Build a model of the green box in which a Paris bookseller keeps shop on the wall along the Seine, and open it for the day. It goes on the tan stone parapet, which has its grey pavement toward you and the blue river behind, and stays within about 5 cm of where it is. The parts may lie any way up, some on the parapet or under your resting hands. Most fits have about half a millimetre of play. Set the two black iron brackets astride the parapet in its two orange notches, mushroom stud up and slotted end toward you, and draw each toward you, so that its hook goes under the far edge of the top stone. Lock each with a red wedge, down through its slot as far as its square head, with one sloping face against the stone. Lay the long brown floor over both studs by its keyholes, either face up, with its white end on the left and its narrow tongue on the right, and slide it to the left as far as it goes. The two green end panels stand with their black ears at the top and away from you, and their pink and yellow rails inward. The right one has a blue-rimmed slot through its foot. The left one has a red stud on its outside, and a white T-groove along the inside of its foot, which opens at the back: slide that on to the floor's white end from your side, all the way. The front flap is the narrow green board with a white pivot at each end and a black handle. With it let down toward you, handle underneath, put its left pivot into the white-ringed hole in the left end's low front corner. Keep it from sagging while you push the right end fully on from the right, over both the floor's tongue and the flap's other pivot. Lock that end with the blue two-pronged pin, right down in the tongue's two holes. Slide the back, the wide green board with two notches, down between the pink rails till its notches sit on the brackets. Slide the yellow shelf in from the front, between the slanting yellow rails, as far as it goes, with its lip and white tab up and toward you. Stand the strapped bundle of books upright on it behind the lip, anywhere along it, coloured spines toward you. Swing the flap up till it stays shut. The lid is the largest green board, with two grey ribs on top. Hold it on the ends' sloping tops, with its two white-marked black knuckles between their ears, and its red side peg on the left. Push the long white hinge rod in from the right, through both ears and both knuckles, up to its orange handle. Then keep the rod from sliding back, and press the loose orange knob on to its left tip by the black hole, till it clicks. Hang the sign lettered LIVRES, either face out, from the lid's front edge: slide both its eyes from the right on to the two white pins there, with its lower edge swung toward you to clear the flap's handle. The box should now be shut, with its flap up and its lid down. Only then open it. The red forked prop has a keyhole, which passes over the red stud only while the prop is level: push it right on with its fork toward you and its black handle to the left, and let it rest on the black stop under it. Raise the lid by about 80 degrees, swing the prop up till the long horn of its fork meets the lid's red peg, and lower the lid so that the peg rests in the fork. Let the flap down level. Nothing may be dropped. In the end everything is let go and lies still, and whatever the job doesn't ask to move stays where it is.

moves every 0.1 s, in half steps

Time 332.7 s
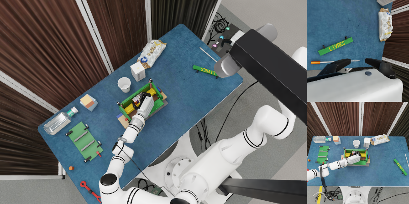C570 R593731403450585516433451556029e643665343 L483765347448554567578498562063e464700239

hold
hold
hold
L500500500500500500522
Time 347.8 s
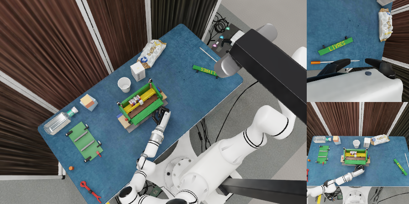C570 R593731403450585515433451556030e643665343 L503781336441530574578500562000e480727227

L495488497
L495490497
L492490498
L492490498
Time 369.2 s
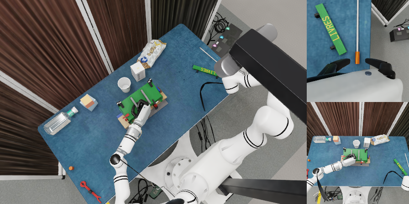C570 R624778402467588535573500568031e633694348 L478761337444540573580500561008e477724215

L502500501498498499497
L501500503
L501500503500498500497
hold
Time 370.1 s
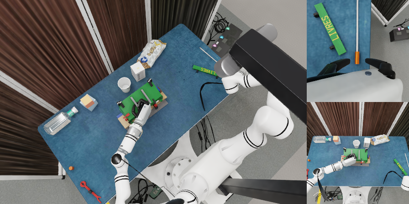C570 R624780402467588535573500568031e632695348 L479761338444541572579500562008e477724215

R498544499
R499546502
R499542502
R499526502
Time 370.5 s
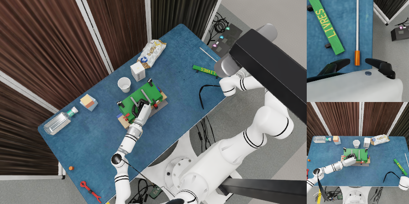C570 R624787402467588535573500568031e630701347 L479761338444541572579500562008e477724215

R496520503
R496520505
R496520505
R496516505
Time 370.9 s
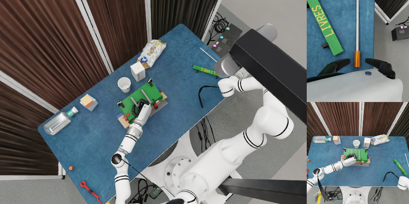C570 R624792402467588535573500568031e628704346 L479761338444541572579500562008e477724215

R496514505
R496510503
R496510503
R495512506
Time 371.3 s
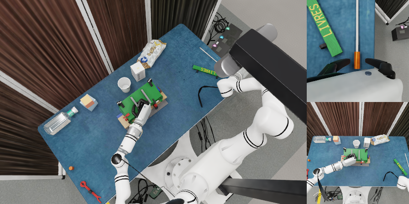C570 R623794403467588535574500568031e627706346 L479761338444541572579500562008e477724215

R496508505
hold
hold
hold
R499502502
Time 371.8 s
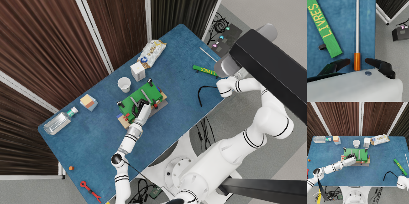C570 R623795403467588535574500568031e626707346 L479761338444541572579500562008e477724215

R496506503
R494510504
R494514504
R496510505
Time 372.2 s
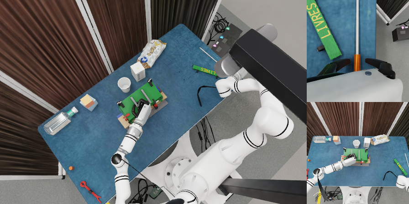C570 R622797404467588535573500568031e625708346 L479761338444541572579500562008e477724215

R496510505
R496510505
R496510500
R497508501
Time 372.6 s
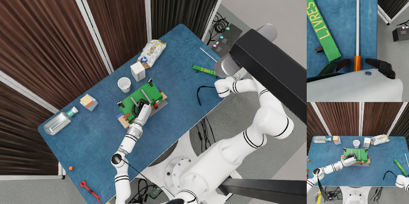C570 R621799405467588535573500568031e624709345 L479761338444541572579500562008e477724215

R500506500
R500506500
R500506500
R500506500
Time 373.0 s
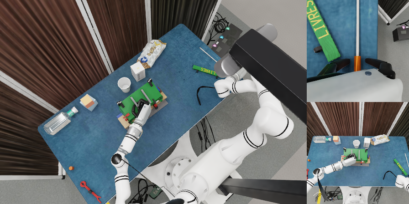C570 R621799405467588535573500568031e623710345 L479761338444541572579500562008e477724215

R500500500
hold
hold
hold
hold
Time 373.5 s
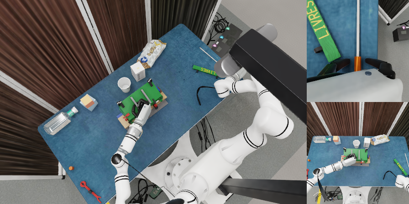C570 R621799405467588535573500568031e623710345 L479761338444541572579500562008e477724215

R504500497500502500484
R504498495502502501484
R504500497502502501488
R500502500
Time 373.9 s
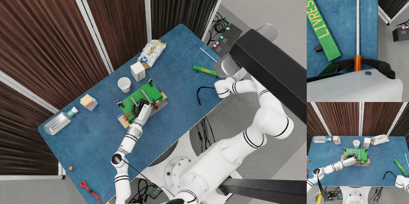C570 R622799404467587536574500567016e624710345 L479761338444541572579500562008e477724215

R499500502500500500487
R497500501500500500489
R497500501500500500493
R499500502500500500493
R497500501500500500493
hold
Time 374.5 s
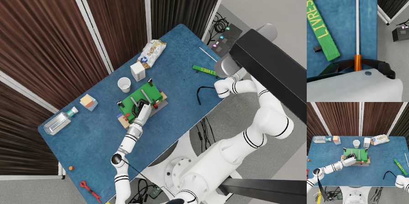C570 R622800404467587536574500567013e623710345 L479761338444541572579500562008e477724215

hold
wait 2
R500492500
R500486500
R499464502500498500493
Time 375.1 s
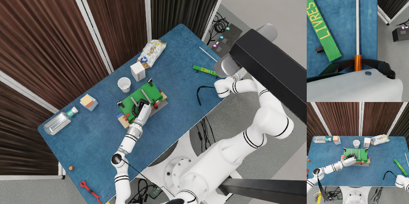C570 R621797404467587536574500568013e624709345 L479761338444541572579500562008e477724215

R497448501502496501493
R486440502509490500493
R473440500513482500493
R460446501516474499493
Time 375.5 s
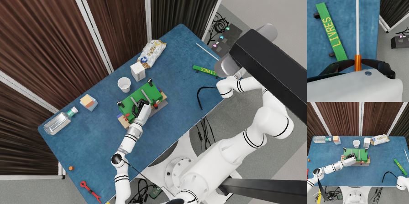C570 R616786405463585538567495574013e628703347 L479761338444541572579500562008e477724215

R459450502521470499493
R453456500521468499493
R456456499521468497493
R453454500523468498493
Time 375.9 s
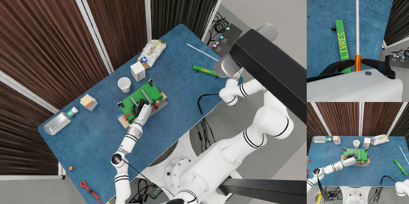C570 R606776406454579542548482586013e629701347 L479761338444541572579500562008e477724215

R455454501521468497493
R455454501521468499493
R453454502522466500493
R453456502521466497493
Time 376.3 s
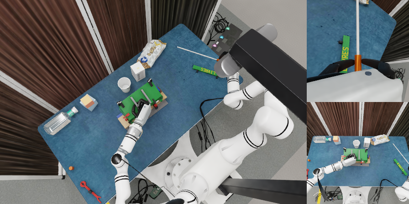C570 R597767406446573542530470591013e629701348 L479761338444541572579500562008e477724215

R455456501521468497493
R453452502522468500493
R452452504522468500493
R452454504523468498493
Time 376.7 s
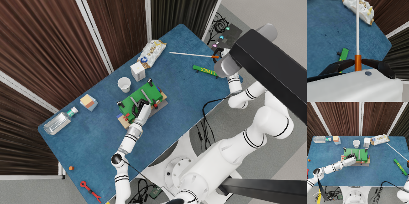C570 R585757407436566539506454588013e629698348 L479761338444541572579500562008e477724215

R452454504523468498493
R452452504522468500493
R451452505522468500493
R449454504521466497493
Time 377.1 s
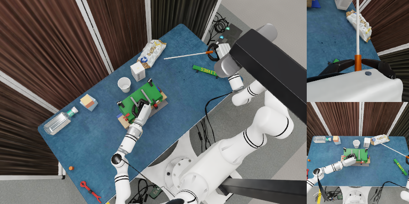C570 R575747407427560533487440579013e628696349 L479761338444541572579500562008e477724215

R450454503521466497493
R452454504523468498493
R451456505523468498493
R452458504521468497493
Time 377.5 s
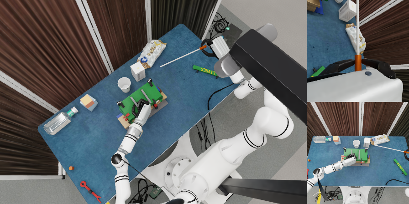C570 R564737408421556525470429563013e626694351 L479761338444541572579500562008e477724215

R454458503521470497493
R467470504514478498493
R479480503510486498493
R491494500505494498493
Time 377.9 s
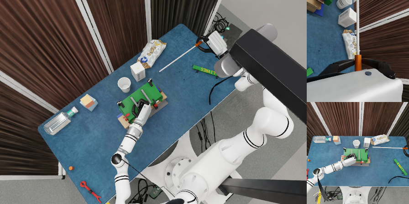C570 R559731409419555520461423551013e624693352 L479761338444541572579500562008e477724215

hold
hold
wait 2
R500506500495498496493
R497510501490498493493
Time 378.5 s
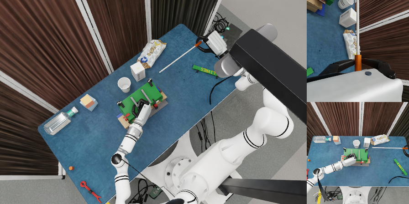C570 R558732409419556518459425552013e624691352 L479761338444541572579500562008e477724215

R496516505483500485493
R494524508476500480493
R494528508474500476493
R492530507472502475493
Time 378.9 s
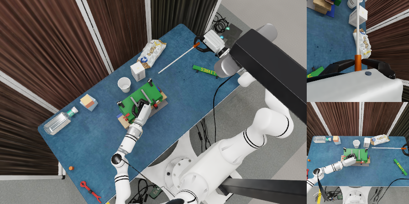C570 R557737410428569508449441563013e623681353 L479761338444541572579500562008e477724215

R492530507469502476493
R494530508469500476493
R495532506470500475493
R494532508471500473493
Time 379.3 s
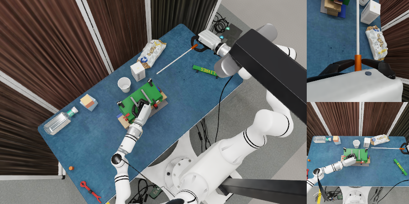C570 R555743411441580492442465573013e619668353 L479761338444541572579500562008e477724215

R494530508471500473493
R496530509473500474493
R495530506474500476493
R495530506477500478493
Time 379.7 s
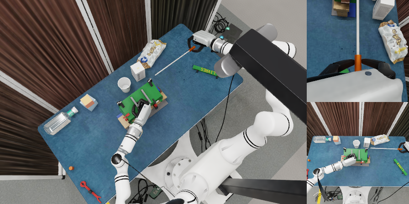C570 R554748412453585476438488578013e614661352 L479761338444541572579500562008e477724215

R497518505487500485493
R497514501495500491493
R495514496495500496493
R492514494495500496493
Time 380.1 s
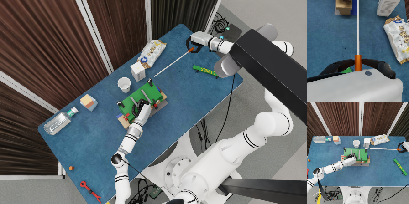C570 R553752412460587470438498578013e611660352 L479761338444541572579500562008e477724215

R493514497
R495510497
R495510496
R494508495
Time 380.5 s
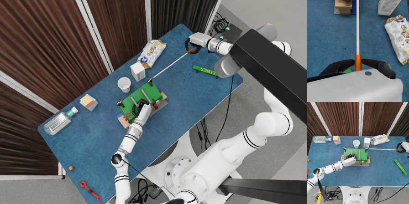C570 R552754412461587470438499578013e609661352 L479761338444541572579500562008e477724215

R492508494
R495502497
hold
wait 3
R498500499498500499493
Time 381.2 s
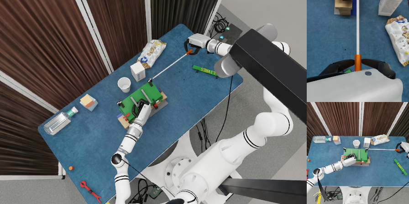C570 R551755411461587469437499578013e609661353 L479761338444541572579500562008e477724215

R496498498
R494498499
R494498499
R495500496
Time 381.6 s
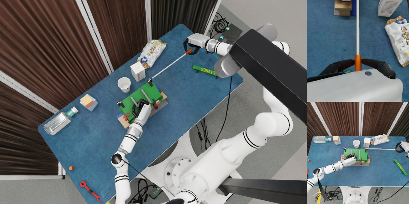C570 R550754411461587469437500578013e608661352 L479761338444541572579500562008e477724215

R495502493
R494502495
R495500496
R495500496
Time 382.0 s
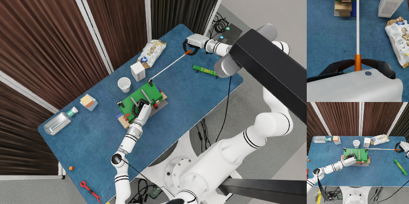C570 R549754410461587469438500578013e608660352 L479761338444541572579500562008e477724215

R495502493
R494500495
R494500495
R495500496
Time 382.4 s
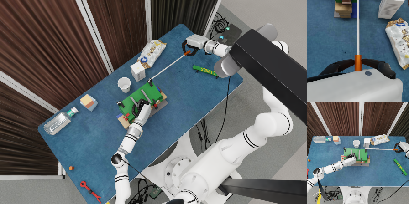C570 R548754409461587469437500578013e607660352 L479761338444541572579500562008e477724215

R495500496
R495500496
R494500495
R494500495
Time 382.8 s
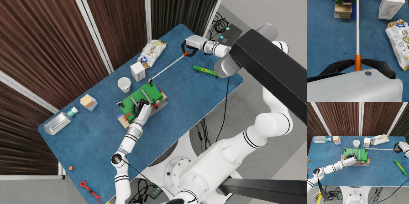C570 R547754409461587469437500578013e607660352 L479761338444541572579500562008e477724215

R494500495
R495500496
R495500496
R494500495
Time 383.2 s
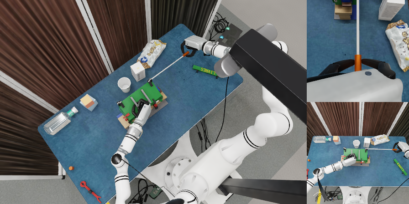C570 R546754408461587469437500578013e606659352 L479761338444541572579500562008e477724215

R492500494
R490500493
R489500490
R487502489
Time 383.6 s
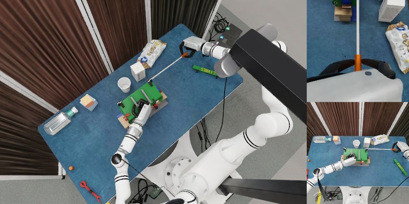C570 R544754406461587469437500578013e605659352 L479761338444541572579500562008e477724215

R487502489
R487500489
R491500491
R494500495
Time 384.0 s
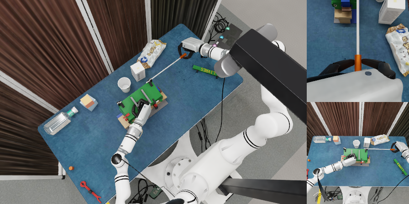C570 R542754405461587469438500578013e603658352 L479761338444541572579500562008e477724215

R497500496
hold
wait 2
R496502498
R494502495
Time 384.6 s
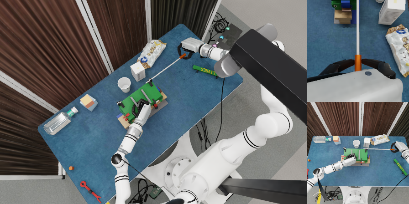C570 R542754404461587469437500578013e603658352 L479761338444541572579500562008e477724215

R489502490
R485502489
R479502483
R476502480
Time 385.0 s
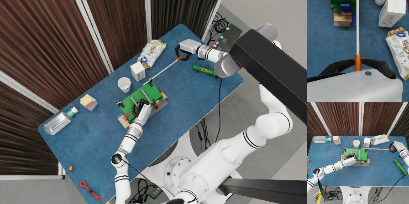C570 R538754402461587469437500578013e600658351 L479761338444541572579500562008e477724215

R472502475
R470502475
R466502473
R466502473
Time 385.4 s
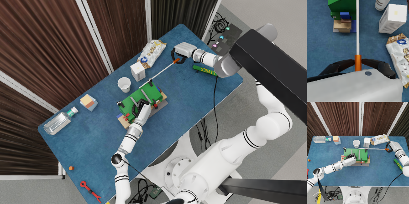C570 R533755397461587469438500578013e595657350 L479761338444541572579500562008e477724215

R467500471
R467500471
R467500471
R466502473
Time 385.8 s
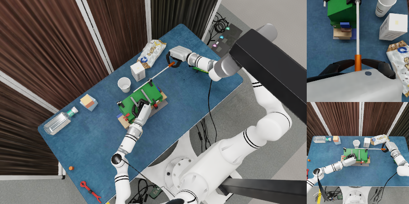C570 R526754392461587469438500578013e589656348 L479761338444541572579500562008e477724215

R466502473
R466500473
R469500472
R472502475
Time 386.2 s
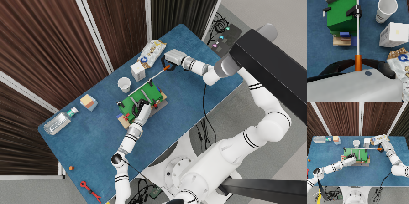C570 R518755386461587469438500578013e583656345 L479761338444541572579500562008e477724215

R481502484
R485500486
R485500486
R485502486
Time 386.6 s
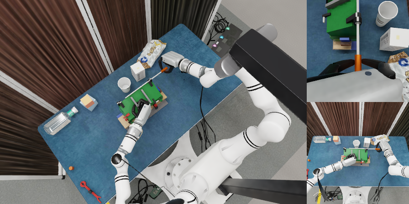C570 R515755383461587469438500578013e579656344 L479761338444541572579500562008e477724215

R489502490
R489502490
R487500489
R488500488
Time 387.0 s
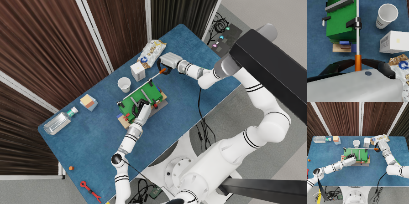C570 R513755382461587469438500578013e578656343 L479761338444541572579500562008e477724215

R491502491
R493502492
R495500496
hold
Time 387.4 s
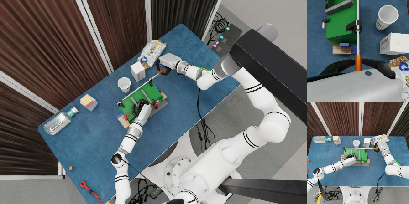C570 R512755381461587469438500578013e577656342 L479761338444541572579500562008e477724215

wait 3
R499502497
R497502496499498497493
R495500497
R495500497498498499493
R496502498
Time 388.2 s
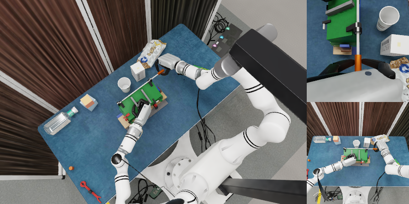C570 R511755380462587468437501577013e576656342 L479761338444541572579500562008e477724215

R496502498500498500493
hold
hold
hold
